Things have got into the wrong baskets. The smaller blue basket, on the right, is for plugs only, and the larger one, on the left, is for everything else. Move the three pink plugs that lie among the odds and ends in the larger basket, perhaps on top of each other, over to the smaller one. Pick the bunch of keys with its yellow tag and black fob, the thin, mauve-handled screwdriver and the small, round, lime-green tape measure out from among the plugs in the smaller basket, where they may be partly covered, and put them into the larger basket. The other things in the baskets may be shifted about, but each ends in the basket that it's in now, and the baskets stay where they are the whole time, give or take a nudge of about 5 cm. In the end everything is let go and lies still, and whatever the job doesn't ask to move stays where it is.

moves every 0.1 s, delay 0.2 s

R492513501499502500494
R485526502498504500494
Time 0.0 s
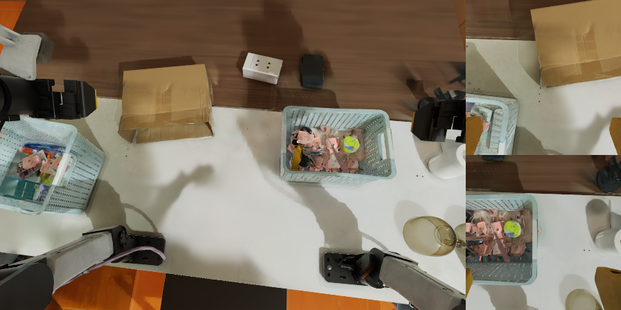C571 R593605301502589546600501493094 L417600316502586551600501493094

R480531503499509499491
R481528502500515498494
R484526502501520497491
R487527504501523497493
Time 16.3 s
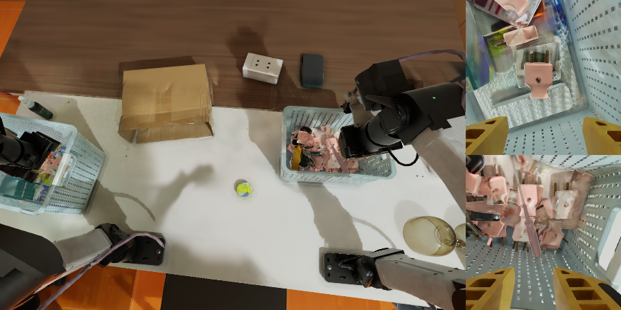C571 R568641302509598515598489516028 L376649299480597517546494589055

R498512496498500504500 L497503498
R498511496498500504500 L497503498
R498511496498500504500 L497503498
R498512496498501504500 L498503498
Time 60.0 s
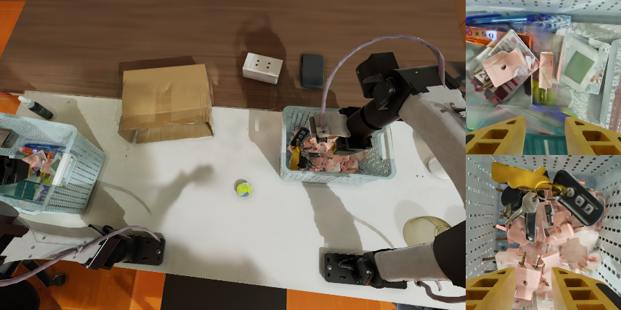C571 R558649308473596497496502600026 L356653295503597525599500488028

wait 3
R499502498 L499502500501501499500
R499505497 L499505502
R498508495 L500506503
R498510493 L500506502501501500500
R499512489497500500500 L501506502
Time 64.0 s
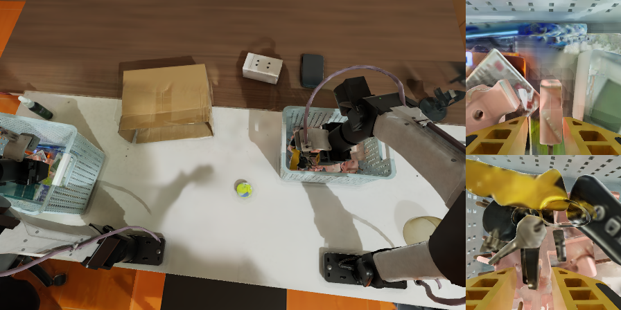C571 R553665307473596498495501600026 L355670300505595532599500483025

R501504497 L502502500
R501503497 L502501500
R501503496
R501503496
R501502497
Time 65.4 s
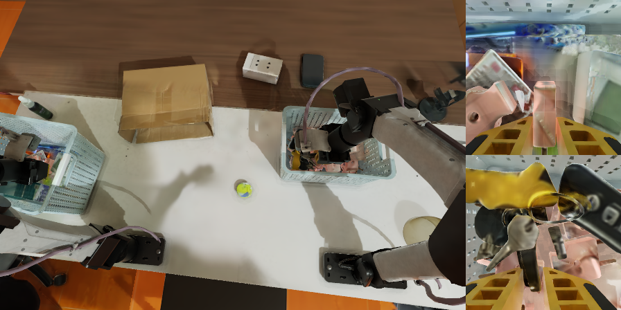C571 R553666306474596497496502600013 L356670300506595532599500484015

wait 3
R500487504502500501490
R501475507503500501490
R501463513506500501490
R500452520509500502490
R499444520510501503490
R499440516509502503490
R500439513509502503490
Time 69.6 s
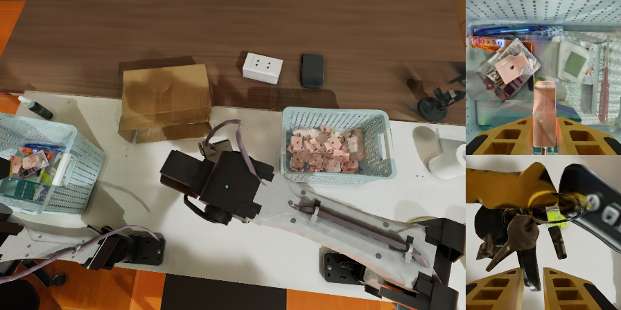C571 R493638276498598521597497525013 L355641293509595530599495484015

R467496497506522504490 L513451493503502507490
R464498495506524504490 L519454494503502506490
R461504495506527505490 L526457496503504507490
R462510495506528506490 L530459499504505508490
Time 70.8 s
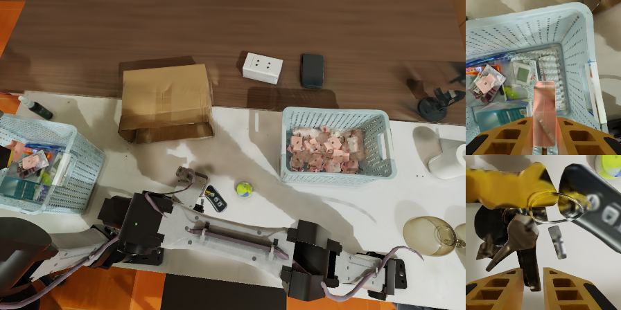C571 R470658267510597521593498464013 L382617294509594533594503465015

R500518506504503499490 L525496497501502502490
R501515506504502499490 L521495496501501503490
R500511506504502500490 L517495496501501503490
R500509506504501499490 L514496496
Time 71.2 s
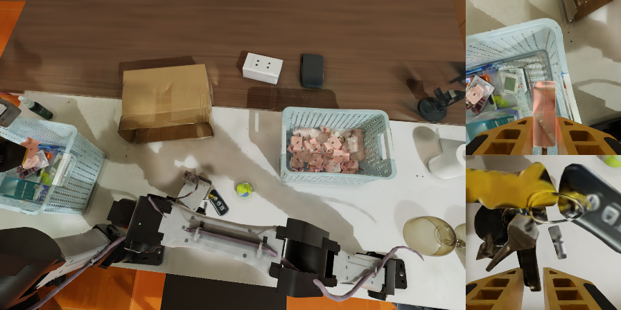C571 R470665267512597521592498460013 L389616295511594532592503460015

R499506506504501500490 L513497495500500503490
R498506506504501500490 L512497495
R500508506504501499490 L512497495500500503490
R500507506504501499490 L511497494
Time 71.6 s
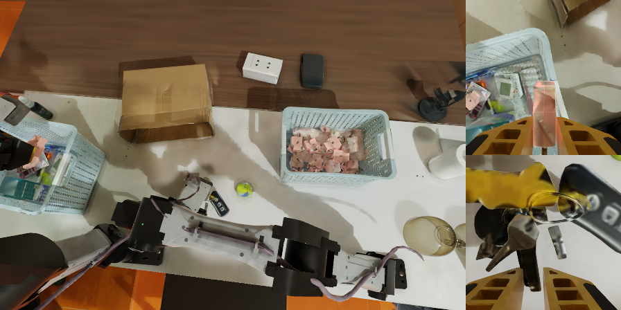C571 R470668267512597521591498459013 L393616296512594532590503458015

R500505506504501499490 L508497494
R500503506504501499490 L506497493501498503490
R499502506504500500490 L504497493501498502490
R499502506504500499490 L504497494501498503490
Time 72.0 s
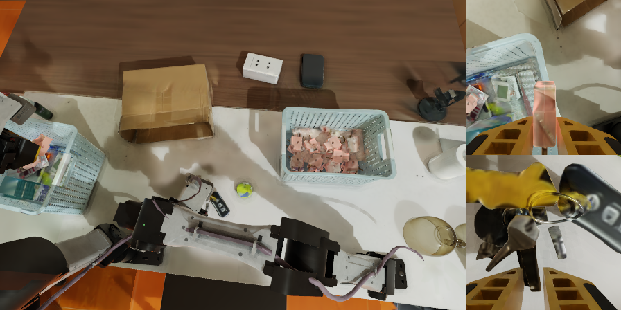C571 R470669267512597521591498458013 L395615296512594532590503457015

R500501506504500499490 L503497494501498503490
R499499506504500500490 L503497494500498503490
R498499506504500500490 L502497495
R499499504 L501499497
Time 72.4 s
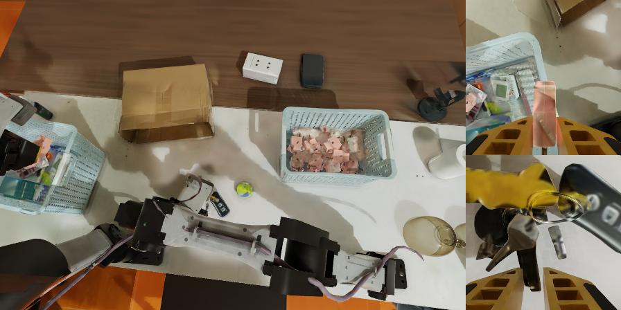C571 R470670267512597522591498458013 L395615295511594532590504458015

R498500503
R497499501
R497497500
R497496500
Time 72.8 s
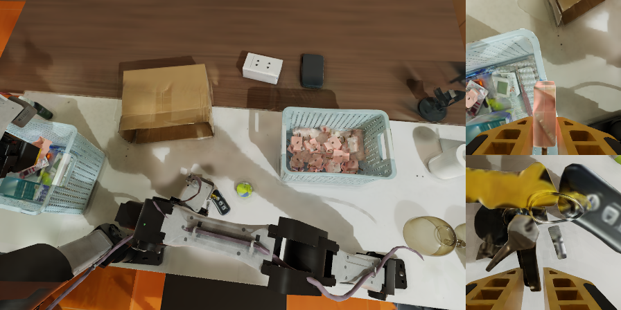C571 R471671268514596525591498458013 L396615294509594532591505459015

R497497500
R498497500
R499498500
hold
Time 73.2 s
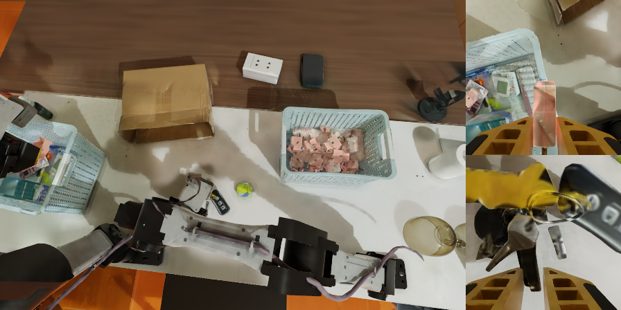C571 R470670268513596525591499458013 L396615294509594532591505459015

hold
hold
R500509500 L515499503501504500490
R500518499 L530499505500508500490
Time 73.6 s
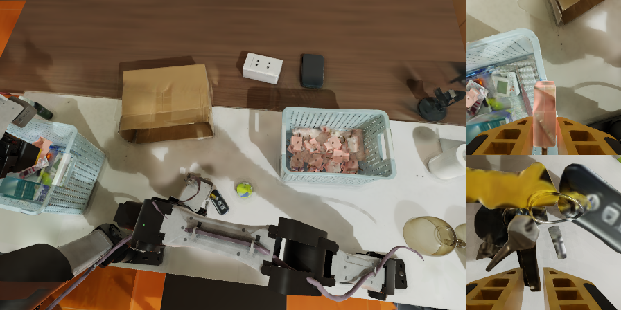C571 R470670268512596525591499458013 L396615294509594532591505459015

R503526498499500498490 L538497506501509500490
R510525497498500495490 L539497506501507500490
R510521496498500495490 L538498506500506500490
R509517496498500495490 L537498507500505501490
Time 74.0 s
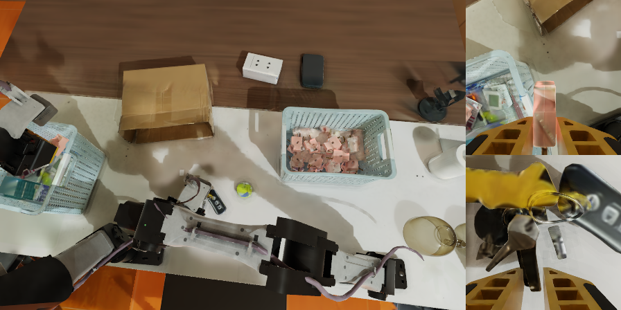C571 R468674269509596526591502458013 L408614296513594531584506447015

R508513496498500496520 L535498508500504501490
R508513497498500496520 L535498508500503501490
R506503496499500497515 L535498508500503501490
R503495495499499498500 L536498508501504502490
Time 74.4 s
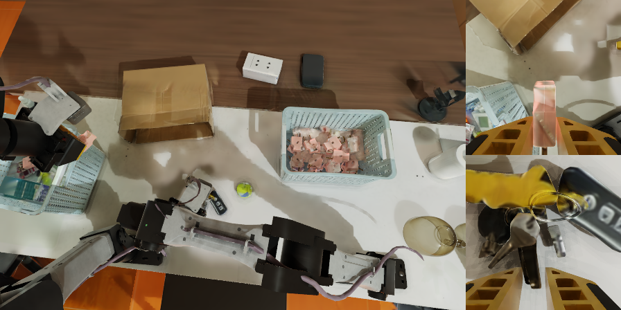C571 R468675269510596525591501458031 L423613298516594530577507436015

R500488495499499500500 L535497509501503502490
R503476492 L535496509501503502490
R509467489499499500500 L536495512502503502490
R512459487499498501500 L536494515502503501490
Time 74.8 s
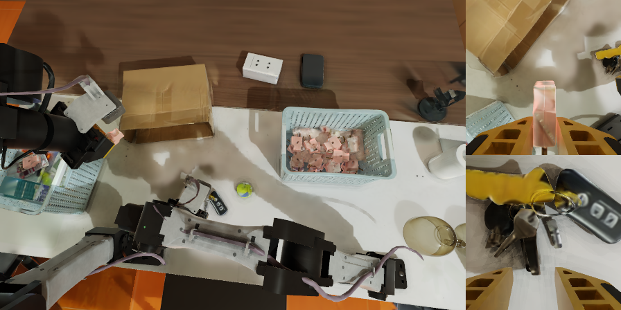C571 R469673268511596525591500459031 L437613298518594528569508428015

R518459487498495504500 L536492516503503501490
R527465487496493506500 L538492516504504501490
R538477486495491504500 L538492515504505501490
R544490484493488501507 L539492515504505501490
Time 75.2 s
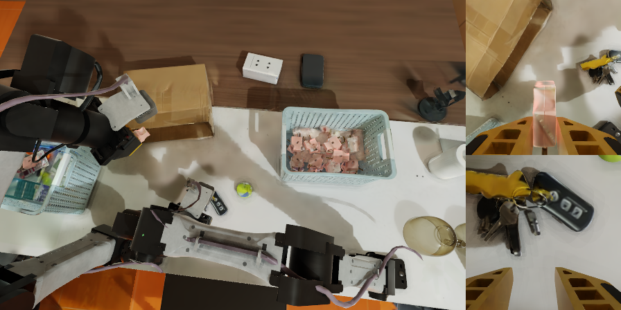C571 R474663264510596526592500462031 L450613300519595526561509421015

R546497483491486499507 L540491516504505501490
R546499483491485499500 L540491517504505501490
R545498482491485500500 L540492517504506501490
R546497482491485500500 L542492517504506500490
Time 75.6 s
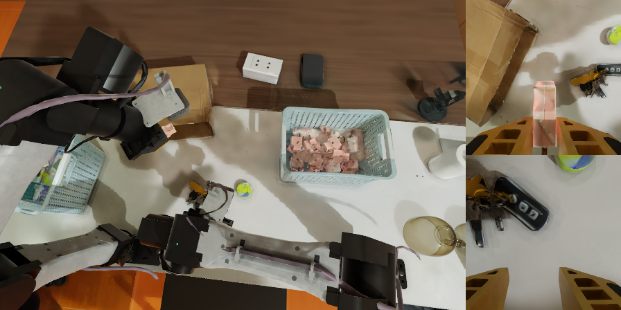C571 R487661260506597522596501472037 L464612302521595525553511416015

R545497483491485500500 L542493516505506500490
R545498483491485500507 L543493516505507500490
R546498484491485500507 L543493515504507500490
R545498484491485500500 L543493516504507500490
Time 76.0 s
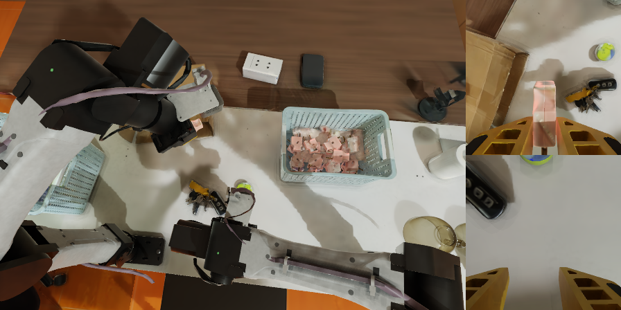C571 R500659255503598517599500485041 L478611304523594524544512411015

R544499484491485501500 L543494515504508500490
R545500484490485500500 L543495513503508501490
R545501483490485500500 L541496512503509501490
R545502482490485499506 L542497512505509500490
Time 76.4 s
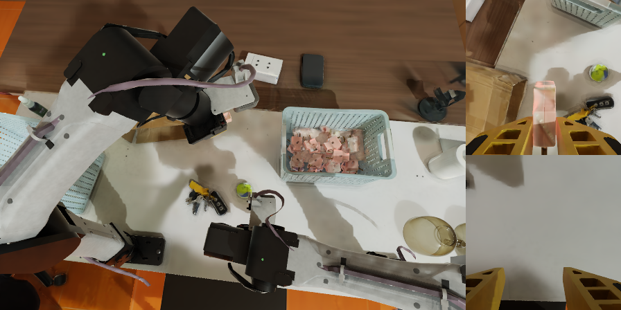C571 R514657251500599512600501498044 L493609307526594524535514407015

R547503481491485498506 L543497513506510499490
R546504481491486498500 L542497512506510498490
R542505483492488498500 L543498512507510497490
R538506484493491498500 L543499511508511496490
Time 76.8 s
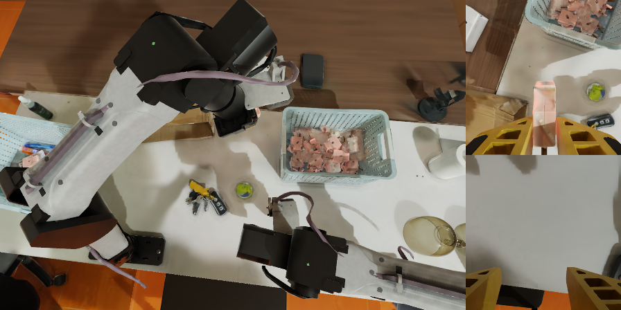C571 R527656247498600507599501510049 L507608310531592525526517405015

R534507484493493497500 L543499511508511496490
R524508487494495497500 L546500513509510494490
R515507491495497498500 L547503513510510493490
R511507493495498498500 L545505512510509493490
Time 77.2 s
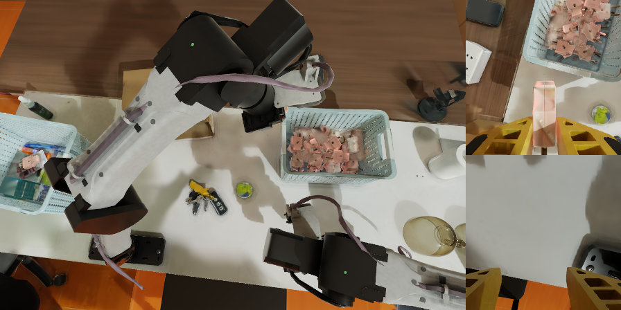C571 R536655244499600504599501517049 L520608312538588528517523404015

R510507493495498498500 L542509511509508494490
R510507493495499498500 L541515511508507494490
R510507493495499498500 L537527511505505498490
R507505495496499498500 L532541508501504503490
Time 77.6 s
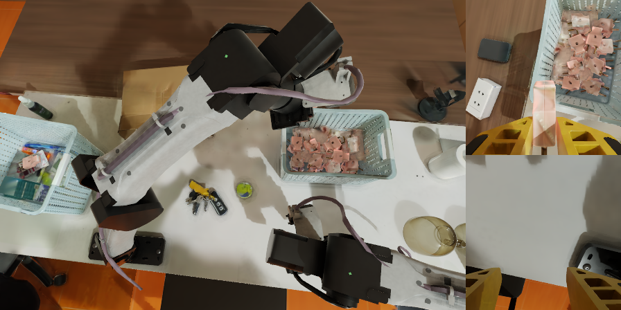C571 R537656244499600503598500518049 L535607315551579533512532406015

R504503497 L529543508500503504490
R502502498 L525547509499502505490
L520548509498501506490
L516543508498501506490
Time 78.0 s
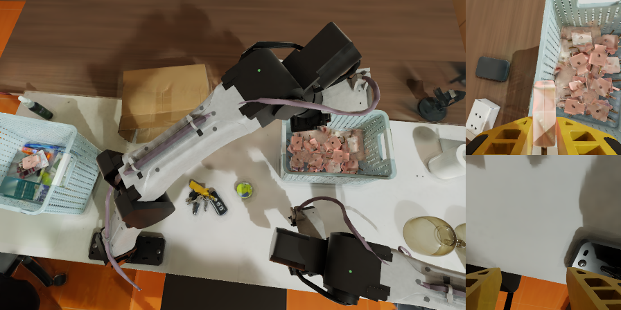C571 R538657242501600499598500519049 L544617316552580532508532406015

L512544507497501508490
L510540507497501508490
L505540505497500509490
L503543504497500509490
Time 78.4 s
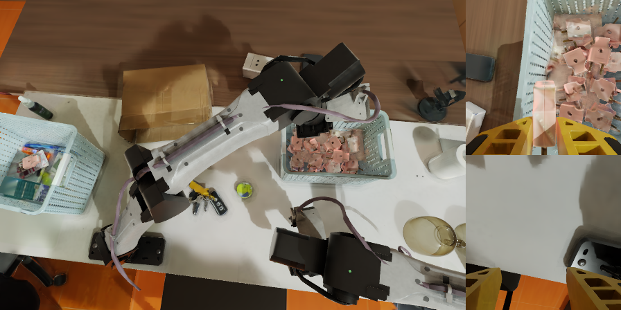C571 R538657242501600499598500519049 L547631317544585527505528404015

L500544502497501509490
L500545502497501509490
L500546503497501508490
L502542504497501507490
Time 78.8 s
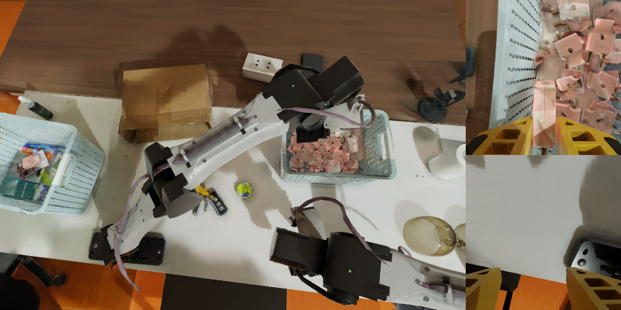C571 R538657242501600499598499519049 L547641317538590523503524403015

L502537503499501505490
L501532504500500503490
L500526503
L499515502
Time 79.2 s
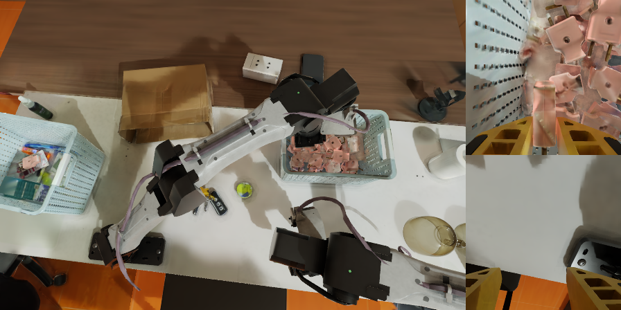C571 R538657242501600499598499519049 L548653317533592521502521402015

L501506502
L502503502502501500490
L502500502
L503499502
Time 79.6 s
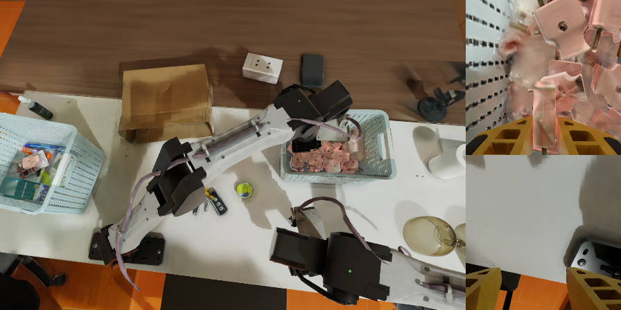C571 R538657242501600499598499519049 L547659317531593519502519402015

L502501503
L501501502
hold
hold
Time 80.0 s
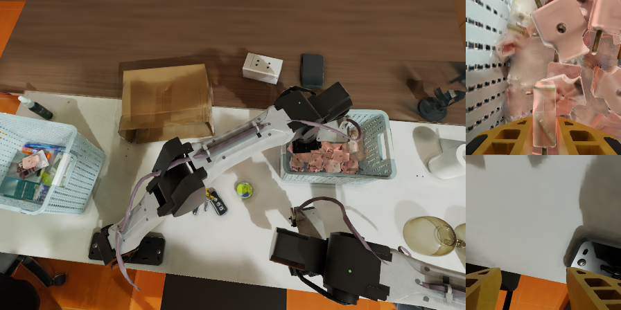C571 R538657242501600499598499519049 L548660317532593520502520402015

hold
hold
L500500501501501501516
L500500501501501501516
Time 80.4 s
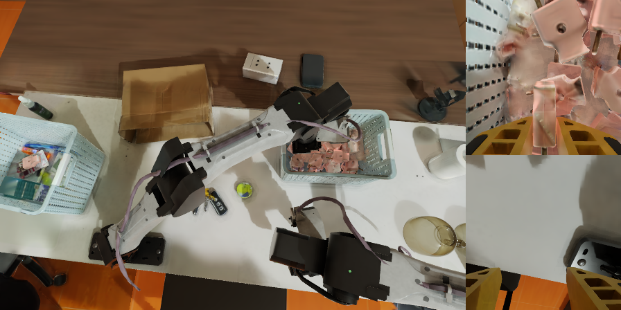C571 R538657242501600499598499519049 L548660317532593520502520402015

L500500501500500500513
hold
hold
hold
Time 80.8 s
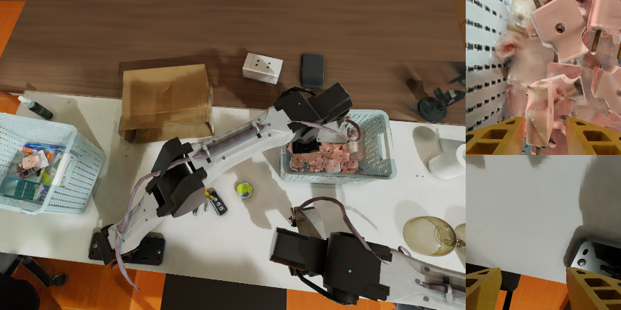C571 R538657242501600499598499519049 L548660317532593520501521402029

L498476502501500498500
L496451501502499496500
L493433499503497495500
L490425496503495494500
L485433493503488494500
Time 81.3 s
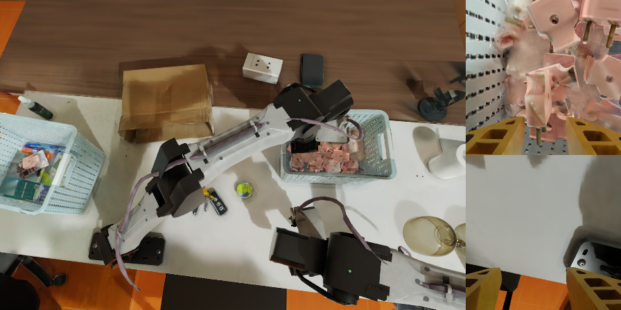C571 R539657242501600499598499519049 L545652315530594519500520402029

L486440491503481493500
L482456488501476495500
L481467487499473496500
L478470488498471496500
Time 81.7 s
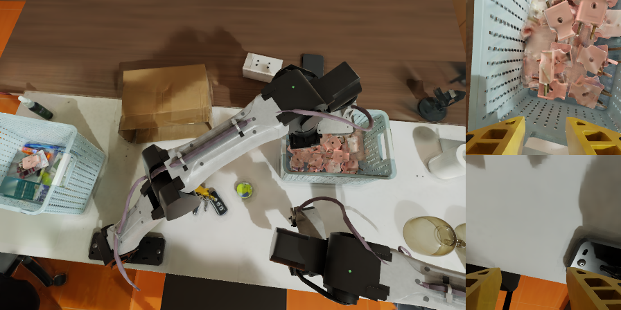C571 R539657242501600499598499519049 L540637312528593523512521403029

L477471489497470497500
L475478488497470498500
L476482487497470498500
L473485485497470497505
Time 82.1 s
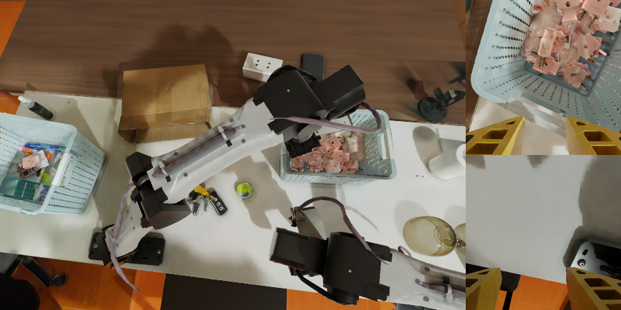C571 R539657242501600499598499519049 L533631307520594527537518409029

L471488484497470496505
L476491487497474497500
L483492491498478498500
L485496492498481500500
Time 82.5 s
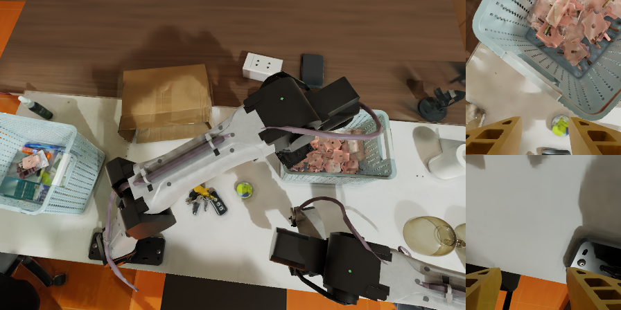C571 R539657242501600499598499519049 L524629301512596527559515421034

L484499491497482502500
L481501489497479502500
L478502486497476501500
L475505484497473500506
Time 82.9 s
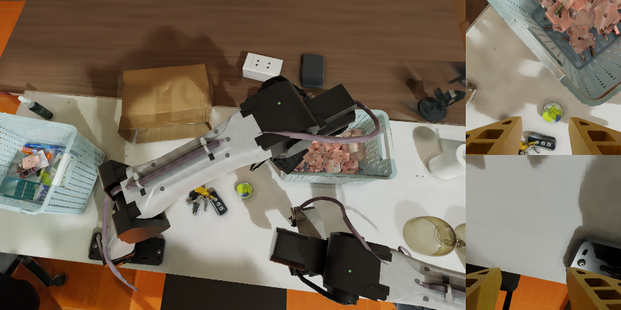C571 R539657242501600499598499519049 L520630298504597524571514431034

L474505483497471498506
L475505485498470497505
L478507486499470495500
L479509485498470495500
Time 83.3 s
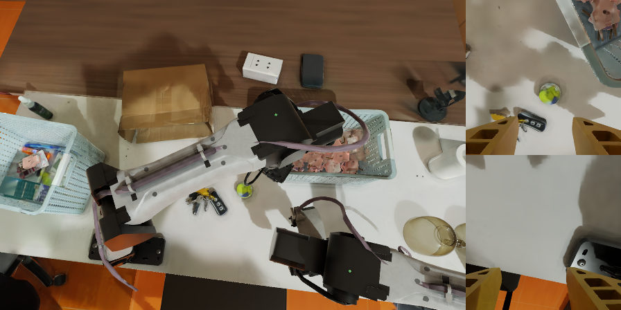C571 R539657242501600499598499519049 L511634293495598520586514450040

L479510483498470495500
L479510483497470495505
L479511482497471495505
L480511482497471494500
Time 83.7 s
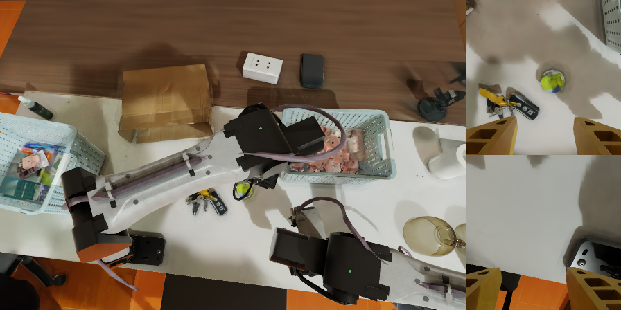C571 R539657242501600499598499519049 L504638288491598516596513475043

L480511482497470494500
L480511482497470494500
L480512482497470495500
L480514481497471495506
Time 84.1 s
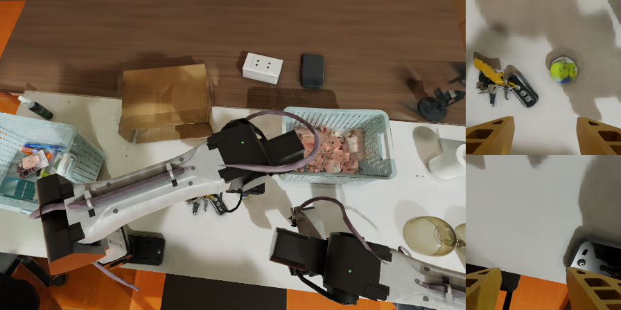C571 R539657242501600499598499519049 L496643283491599512600509502045

L480515481497471494506
L481518482498474495506
L483518485498478496500
L486517487498482497500
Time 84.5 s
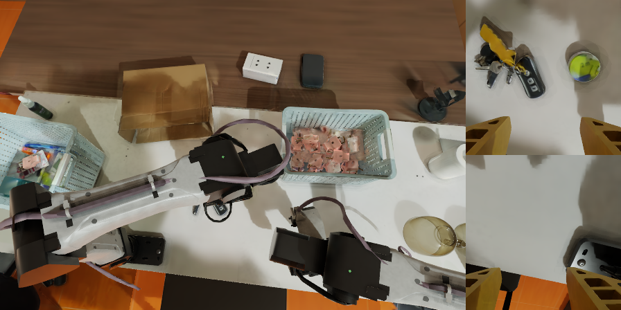C571 R539657242501600499598499519049 L489649277492599508596505528052

L492511491498487497500
L496510494499491498500
L498510496499495498500
L497512496499496499500
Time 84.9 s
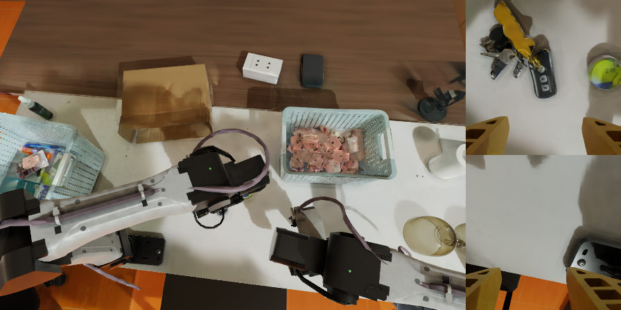C571 R539657242501600499598499519049 L486653275493600506592504540054

L497510496499497499500
L498509497500497498500
L498508497
L498508497
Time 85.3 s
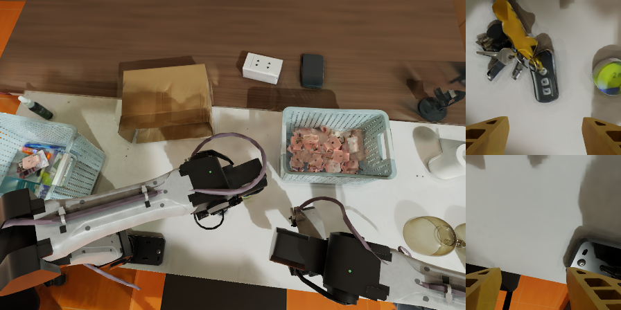C571 R539657242501600499598499519049 L485657274493600505591504542054

L498507497
L499504497
L499502498
hold
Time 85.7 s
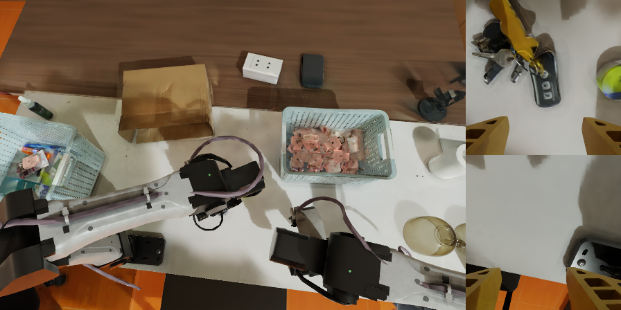C571 R539657242501600499598499519049 L484660274494600505591504542054

hold
hold
hold
hold
hold
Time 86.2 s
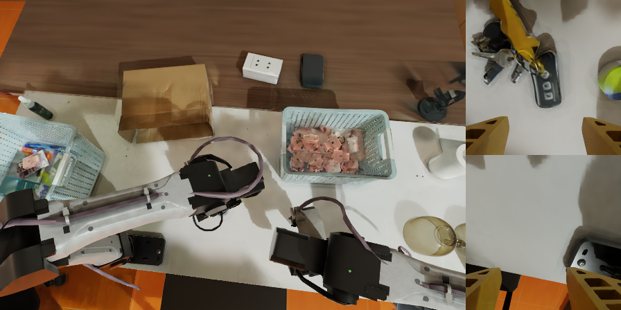C571 R539657242501600499598499519049 L484660274494600505590503543054

hold
hold
hold
L502514498499498501500
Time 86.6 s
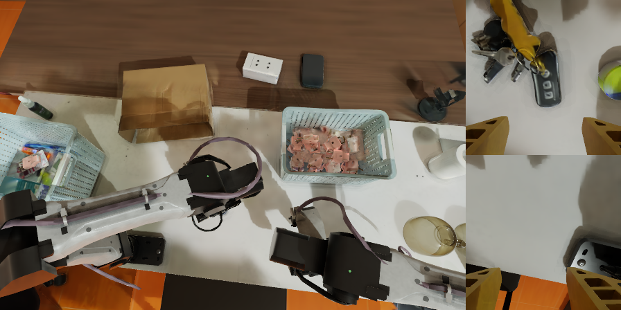C571 R539657242501600499598499519049 L484660273495600505590502544054

L504525496499497502500
L502526495498497503500
L499528496498497505494
L498527498498497504494
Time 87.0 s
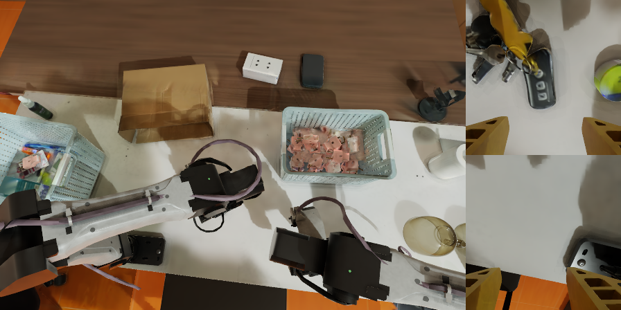C571 R539657242501600499598499519049 L486664273497600506589501545054

L498526498499497504500
L496521498499498504500
L496518498499499504500
L497516499499499504500
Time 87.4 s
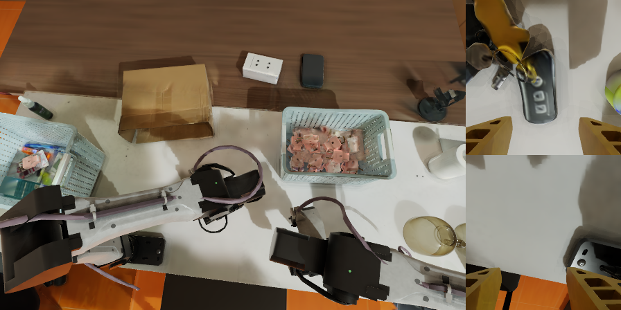C571 R539657242501600499598499519049 L487670272496600505588501548049

L496516500499500504500
L496517500499500504500
L496516500499500504500
L497514500499500503500
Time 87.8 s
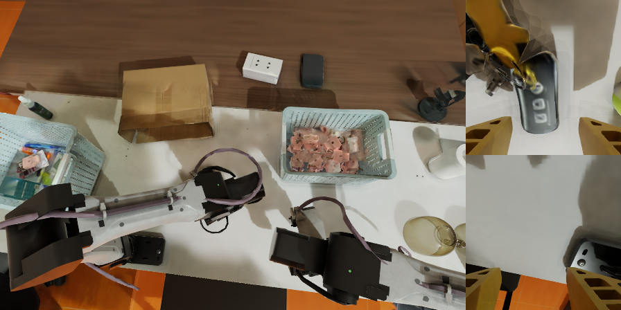C571 R539657242501600499598499519049 L487673272496600505588501548049

L498513499499501502500
L497511499
L496509499499501503500
L497507499499501503500
